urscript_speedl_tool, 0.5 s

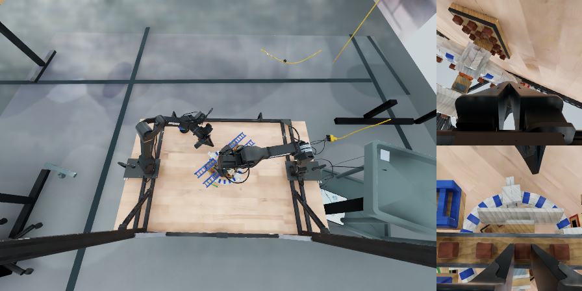R 42 840 295, -34 87 36, 73 0 68, 13. L -40 955 434, 70 48 -53, 33 44 83, 0. Camera 1046, 0 91 41, 100 0 0

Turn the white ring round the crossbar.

speedl(in_tool([0.000, 0.000, 0.000, 0.00, 0.00, 0.00]), a=5) # right
rq_move(255) # right
speedl(in_tool([0.062, -0.092, 0.042, -0.26, -0.17, -0.19]), a=5) # left
rq_move(255) # left
